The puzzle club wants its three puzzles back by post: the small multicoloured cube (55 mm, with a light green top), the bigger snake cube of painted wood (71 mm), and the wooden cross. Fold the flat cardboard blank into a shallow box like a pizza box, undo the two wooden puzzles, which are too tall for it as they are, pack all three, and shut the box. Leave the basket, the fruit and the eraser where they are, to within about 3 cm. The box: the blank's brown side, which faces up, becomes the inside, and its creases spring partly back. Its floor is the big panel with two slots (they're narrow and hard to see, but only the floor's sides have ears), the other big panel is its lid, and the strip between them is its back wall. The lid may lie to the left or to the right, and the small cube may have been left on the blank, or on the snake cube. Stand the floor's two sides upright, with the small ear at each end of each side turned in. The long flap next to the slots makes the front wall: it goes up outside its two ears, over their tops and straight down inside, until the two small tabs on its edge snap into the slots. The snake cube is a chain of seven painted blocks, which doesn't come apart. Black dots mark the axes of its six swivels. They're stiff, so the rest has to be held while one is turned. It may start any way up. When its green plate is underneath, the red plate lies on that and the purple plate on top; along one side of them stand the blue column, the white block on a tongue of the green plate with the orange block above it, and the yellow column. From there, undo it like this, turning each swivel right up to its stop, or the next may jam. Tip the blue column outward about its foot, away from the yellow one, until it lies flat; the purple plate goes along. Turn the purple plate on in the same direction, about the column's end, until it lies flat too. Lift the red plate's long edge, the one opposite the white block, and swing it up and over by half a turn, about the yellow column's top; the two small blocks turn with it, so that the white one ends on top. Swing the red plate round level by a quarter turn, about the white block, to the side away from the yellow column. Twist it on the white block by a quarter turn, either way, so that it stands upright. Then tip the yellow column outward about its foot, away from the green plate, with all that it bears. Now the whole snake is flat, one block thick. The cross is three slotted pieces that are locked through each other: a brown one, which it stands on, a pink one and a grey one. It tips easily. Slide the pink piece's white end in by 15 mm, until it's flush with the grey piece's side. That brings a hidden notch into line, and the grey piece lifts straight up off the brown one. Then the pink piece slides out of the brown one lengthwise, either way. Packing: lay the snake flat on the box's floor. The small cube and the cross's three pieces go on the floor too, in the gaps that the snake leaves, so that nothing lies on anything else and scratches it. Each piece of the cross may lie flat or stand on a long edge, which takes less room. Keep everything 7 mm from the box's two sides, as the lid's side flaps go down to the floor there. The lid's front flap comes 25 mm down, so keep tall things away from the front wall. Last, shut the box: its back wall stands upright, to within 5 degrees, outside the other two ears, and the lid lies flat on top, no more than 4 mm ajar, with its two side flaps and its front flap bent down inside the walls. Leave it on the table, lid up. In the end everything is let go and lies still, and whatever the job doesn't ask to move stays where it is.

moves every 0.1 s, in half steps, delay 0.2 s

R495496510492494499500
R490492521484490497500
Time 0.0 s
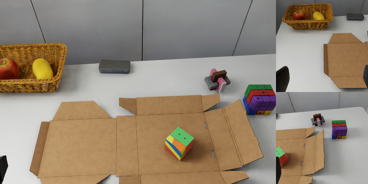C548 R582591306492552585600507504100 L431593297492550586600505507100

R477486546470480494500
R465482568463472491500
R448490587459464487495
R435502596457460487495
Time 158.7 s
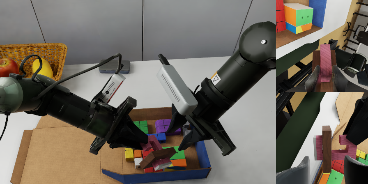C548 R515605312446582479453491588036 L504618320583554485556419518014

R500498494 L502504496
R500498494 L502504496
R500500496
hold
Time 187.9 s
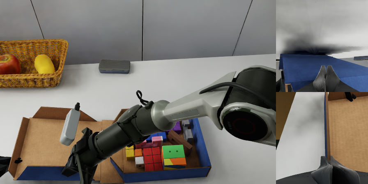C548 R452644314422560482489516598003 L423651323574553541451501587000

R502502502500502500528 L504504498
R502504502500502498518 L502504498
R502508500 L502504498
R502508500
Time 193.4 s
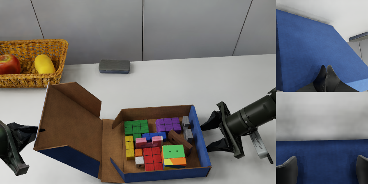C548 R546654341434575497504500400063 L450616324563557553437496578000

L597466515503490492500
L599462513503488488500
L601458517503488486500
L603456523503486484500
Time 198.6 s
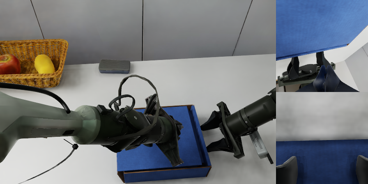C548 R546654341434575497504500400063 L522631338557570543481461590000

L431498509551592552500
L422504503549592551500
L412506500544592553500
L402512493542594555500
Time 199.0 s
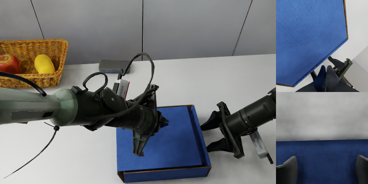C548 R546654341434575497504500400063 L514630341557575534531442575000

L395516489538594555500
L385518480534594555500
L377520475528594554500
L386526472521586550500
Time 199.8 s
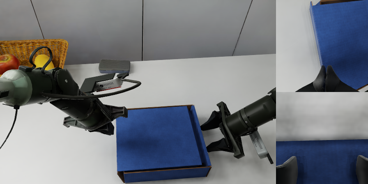C548 R546654341434575497504500400063 L480638339534593515593468482000

L504562494500502506500
L504534496
L500516496
L498506494
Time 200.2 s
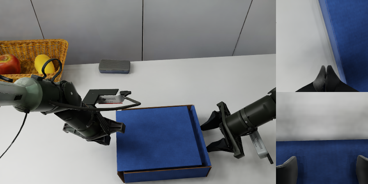C548 R546654341434575497504500400063 L480648338531594514594473479000

L499504492
L499504492
L499504492
L498502494
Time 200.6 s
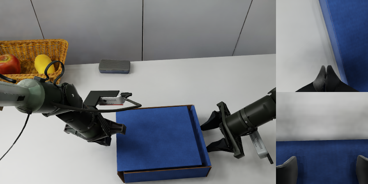C548 R546654341434575497504500400063 L480648338531594514594473479000

hold
hold
hold
hold
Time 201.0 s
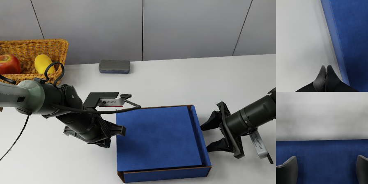C548 R546654341434575497504500400063 L480649338530594513594473479000

L508498501
L516498503
L530498504
L539498509502500498500
L541498511
L539498511502500498500
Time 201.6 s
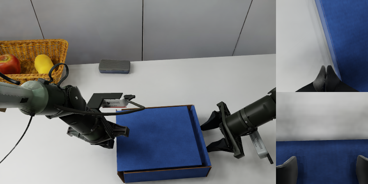C548 R546654341434575497504500400063 L483649337531594513594472479000

L543498511
L545496509502502496500
L535496508
R496498498 L528494508
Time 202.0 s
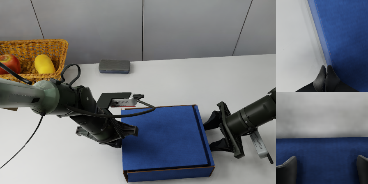C548 R547654341434575498504501400063 L488649338531594513594472480000

R496496498 L522494506
R496496498 L520492505
R496496498 L520494505
R496496498 L520494507
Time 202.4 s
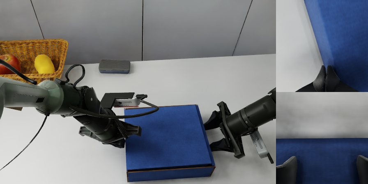C548 R547654341434575498505502400063 L489649338532594513594471479000

R496498498 L508494507
R496496498 L496494504502500500500
R494496498 L478494500
R494498498 L460494499500498502500
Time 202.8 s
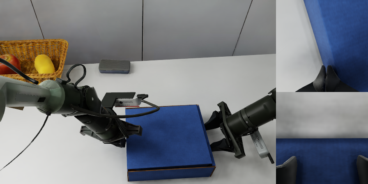C548 R547655341435576498505501400063 L490650338532594513593472478000

R496498498 L452494499
L452496497
R504502502 L464500494
R506504502 L474500492
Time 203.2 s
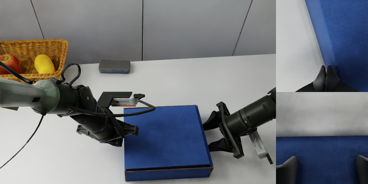C548 R546654341433574497504500400064 L487649339532594514593472477000

R506504502 L480500493
R506504502 L480500495
R504502502 L480500495
R504502502 L482500495
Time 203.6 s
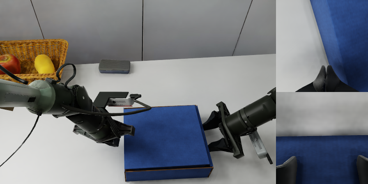C548 R546654341433574497504500400064 L486649338532594514593472477000

R504502502 L486500493
R504502502 L492500495
R504502502 L494500498
R504502502
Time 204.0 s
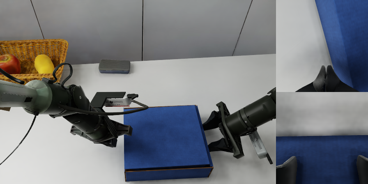C548 R546654341433574497504500400064 L484649338531594514594472479000

hold
hold
hold
R510492501 L494484500
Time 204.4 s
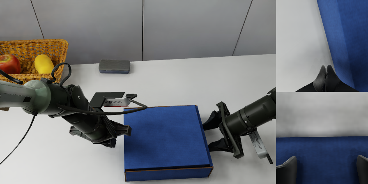C548 R546654341433575497504500400064 L483649338531594513594472479000

R518482499 L488466499
R520452501500500496500 L474436500
R518422501500500494500 L462414499
R494410500499500488500 L418410502510508499500
R474414498497500482500 L378418500518514497500
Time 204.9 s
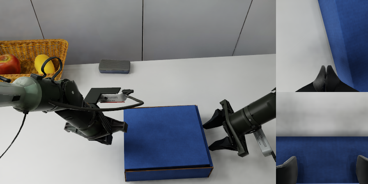C548 R549650341435576498505501400064 L480642337531594513594472478000

R444444498498500474500 L360432488530524496500
R426472499498502472500 L365440475534526494500
R448510500500504478500 L384444464542528497500
R476536504501506486500 L399444459550528499500
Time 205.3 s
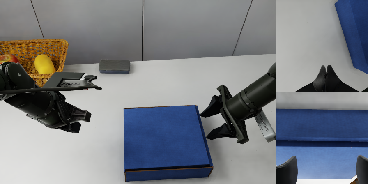C548 R542639341446584496508500400064 L456627336534591524591474468000

R496540506502504494500 L430456467546524503500
R500540502 L455466477540520505500
R498526496 L481480491524512502500
R498516494 L496488498512506499500
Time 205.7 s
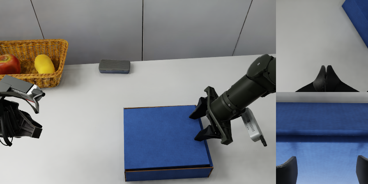C548 R539643343451587499506502400064 L441619330537583541586486451000

R500510494 L504494502
R501510492 L504496502
R501510492 L504496502
R501510492 L506496502
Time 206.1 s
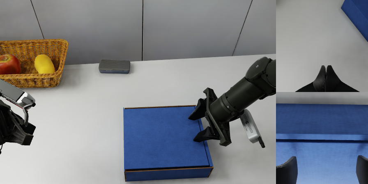C548 R538644343451587499506502400064 L440618329537582544585489448000

R500510494 L504498502
R501510492
R501508492
R501508492
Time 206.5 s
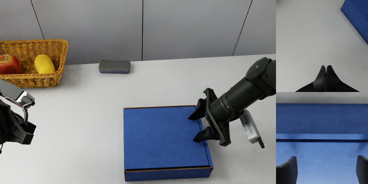C548 R538644343450587499505502400064 L441618329538581545585488448000

R503508492
R503508492
R503508492
R503508492
R503508492
R503508492
R505492492 L500500500500500500520
R507476492 L500500500500500500520
R516448495506488498505 L500500500500500500532
R526420498518476499505 L500500500500500500521
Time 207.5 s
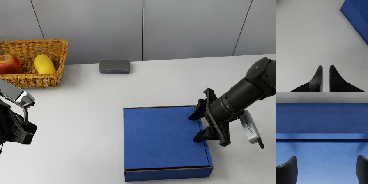C548 R539644342451587499504501400064 L441618330539581545585488448019

R534416504534460502505 L500500500500500500529
R539424511546448503500 L500500500500500500521
R545438513558434502500 L500500500500500500530
R550446507566426499500 L500500500500500500521
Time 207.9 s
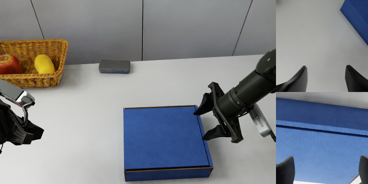C548 R543635342451587502522514404070 L441618329539581545585488448059

R552450504571420495506 L500500500500500500519
R550450501573418491506 L500500500500500500511
R546452499573420489505 L500500500500500500505
R546452499573420487500
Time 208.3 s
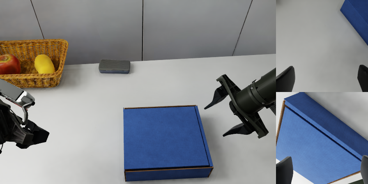C548 R551630342451586510555540427075 L441618329539581545585488448087

R544454497573422481505
R542454497574422479500
R540456495572422473500
R540458495572422471500
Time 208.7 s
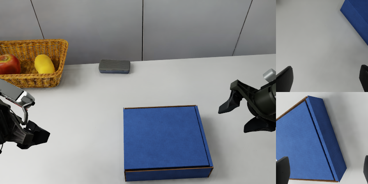C548 R560625341451584523584553485082 L441618329539581545585488448089

R539460491570424467505
R537462489571424465505
R527466492558438468505
R520470495546450473500
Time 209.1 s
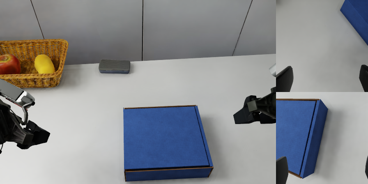C548 R566621339454582533586532539086 L441618329539581545585488448089

R510474499529472486500
R506478502516488495500
R500480504510496501500
R500480504506498500500
